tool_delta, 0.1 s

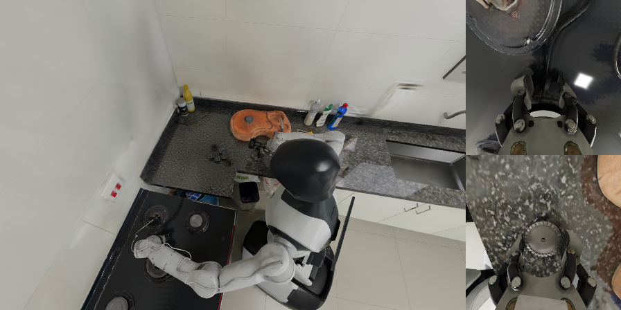R 180 1181 753, -47 87 17, 34 0 94, 74. L -389 1212 210, -5 93 37, 99 0 15, 44. Camera 1201, 1 85 53, 100 -1 0

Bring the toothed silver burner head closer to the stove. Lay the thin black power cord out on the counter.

R500498500501500500483 L499499501500499501487
